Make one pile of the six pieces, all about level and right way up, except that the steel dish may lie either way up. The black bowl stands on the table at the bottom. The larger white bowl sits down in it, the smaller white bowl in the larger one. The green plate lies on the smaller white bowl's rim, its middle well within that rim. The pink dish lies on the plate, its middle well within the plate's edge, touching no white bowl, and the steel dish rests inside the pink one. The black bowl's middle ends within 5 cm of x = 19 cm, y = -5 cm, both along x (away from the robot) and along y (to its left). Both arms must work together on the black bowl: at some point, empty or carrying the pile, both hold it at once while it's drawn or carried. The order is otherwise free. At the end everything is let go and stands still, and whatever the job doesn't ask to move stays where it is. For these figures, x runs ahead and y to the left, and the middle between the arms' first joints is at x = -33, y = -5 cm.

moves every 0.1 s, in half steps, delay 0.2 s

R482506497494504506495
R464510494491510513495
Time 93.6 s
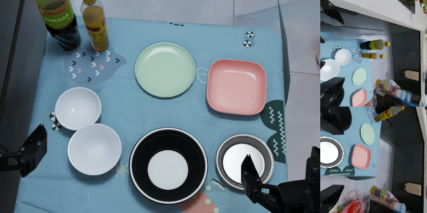C570 R551692305489557581599500513082e559646171 L443662309517560579598500479083e413649193

R440510495487514519490
R430514494485516523491e463514522
R448506499491510517494e495508514
R456510494489510513490
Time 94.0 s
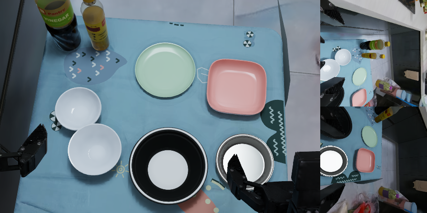C570 R543695303490563577599511504076e552648173 L443662309517560579598500479083e413649193

R443516491485516519493
R448510497491510517495
R458514496489510513491
R439516491485516519493e507510520
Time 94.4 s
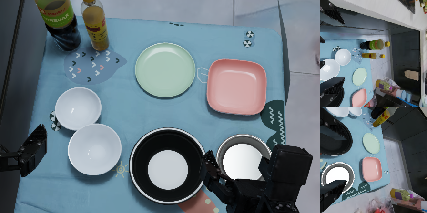C570 R532697302488568573597523493066e548650176 L443662309517560579598500479083e413649193

R454512497491510515494e513506515
R456516494489510515490
R443518491485516519492
R450512495489510515494e507506516
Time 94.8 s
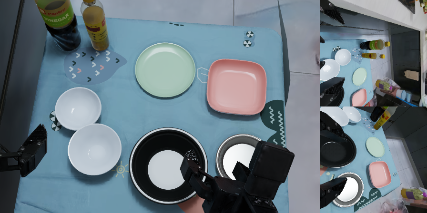C570 R523700301487572568593533482058e549651179 L443662309517560579598500479083e413649193

R452514495489510515491e507506516
R442518493485514519493
R450514493489510515495
R452512493489510515491e501506514
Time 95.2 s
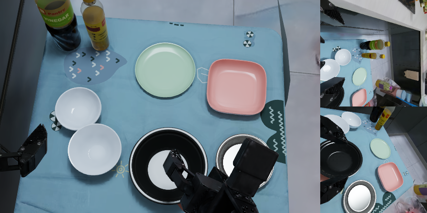C570 R512703300484577562586542470048e549652182 L443662309517560579598500479083e413649193

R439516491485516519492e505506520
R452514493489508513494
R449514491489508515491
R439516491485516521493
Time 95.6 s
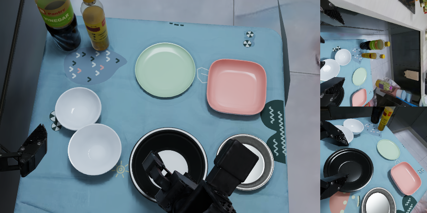C570 R502705298480580556577549458040e547653185 L443662309517560579598500479083e413649193

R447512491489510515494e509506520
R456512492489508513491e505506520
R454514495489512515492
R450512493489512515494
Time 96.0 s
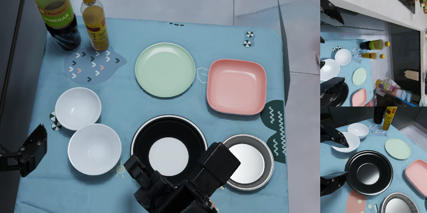C570 R492708296475582551567553447031e546654188 L443662309517560579598500479083e413649193

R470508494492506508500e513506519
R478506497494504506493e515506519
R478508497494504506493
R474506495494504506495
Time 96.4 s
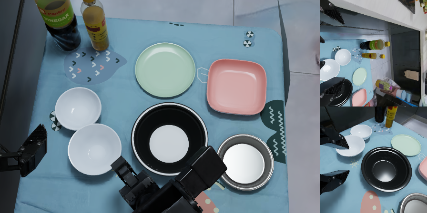C570 R484710295472583548558554439024e546655191 L443662309517560579598500479083e413649193

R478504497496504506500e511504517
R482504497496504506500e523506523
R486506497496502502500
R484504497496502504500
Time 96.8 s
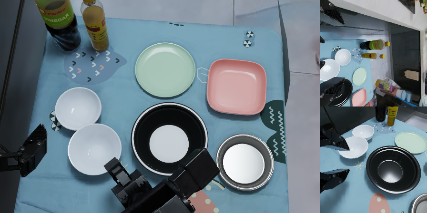C570 R480711295469583546553555435019e546655193 L443662309517560579598500479083e413649193

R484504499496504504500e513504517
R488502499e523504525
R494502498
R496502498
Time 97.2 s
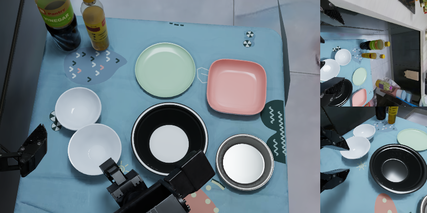C570 R478712295468584544549555432019e548656196 L443662309517560579598500479083e413649193

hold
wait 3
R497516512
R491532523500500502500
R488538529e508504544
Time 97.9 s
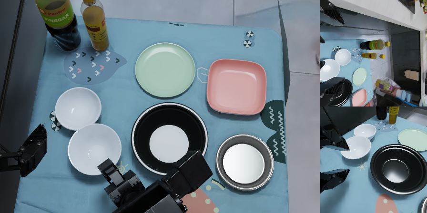C570 R477713295468584544550554433019e550656199 L443662309517560579598500479083e413649193

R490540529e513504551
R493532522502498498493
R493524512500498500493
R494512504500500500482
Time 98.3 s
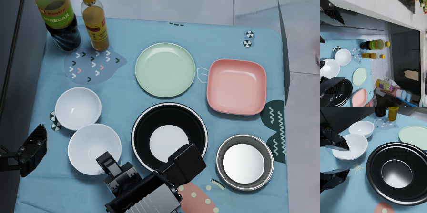C570 R475720300467583544549555433018e551657205 L443662309517560579598500479083e413649193

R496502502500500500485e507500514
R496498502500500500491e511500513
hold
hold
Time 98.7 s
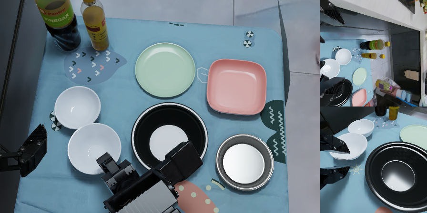C570 R473722301467583545549556433004e551657208 L443662309517560579598500479083e413649193

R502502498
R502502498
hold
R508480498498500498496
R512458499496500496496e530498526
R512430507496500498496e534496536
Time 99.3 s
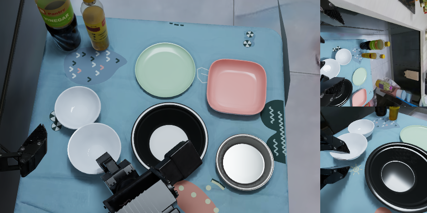C570 R474721301468584544550554433004e552657210 L443662309517560579598500479083e413649193

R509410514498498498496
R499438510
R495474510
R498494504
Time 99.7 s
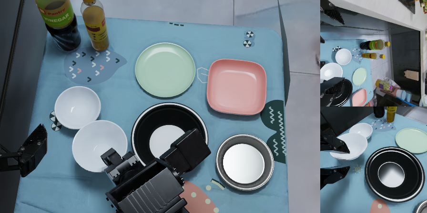C570 R477710300470587539552549430003e556656213 L443662309517560579598500479083e413649193

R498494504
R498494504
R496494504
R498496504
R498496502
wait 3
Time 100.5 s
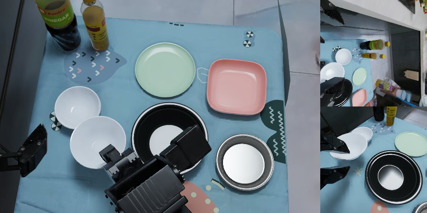C570 R477709301470586540551550430003e557656214 L443662309517560579598500479083e413649193

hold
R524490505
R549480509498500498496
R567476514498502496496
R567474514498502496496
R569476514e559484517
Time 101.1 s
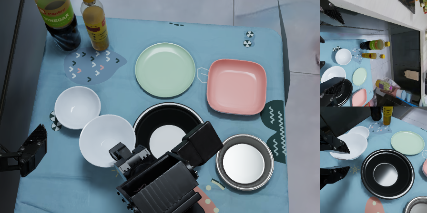C570 R483706302470587539552549430003e562655214 L443662309517560579598500479083e413649193

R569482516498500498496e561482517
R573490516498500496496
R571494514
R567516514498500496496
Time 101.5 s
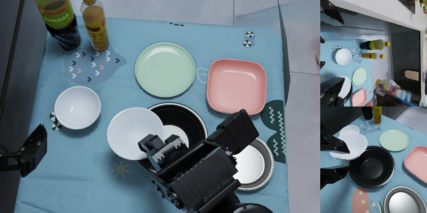C570 R497703304472589537552547429003e572652216 L443662309517560579598500479083e413649193

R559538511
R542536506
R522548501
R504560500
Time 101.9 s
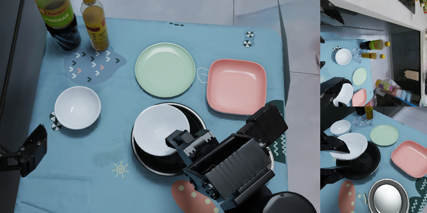C570 R509707307473589536553545428003e580650216 L443662309517560579598500479083e413649193

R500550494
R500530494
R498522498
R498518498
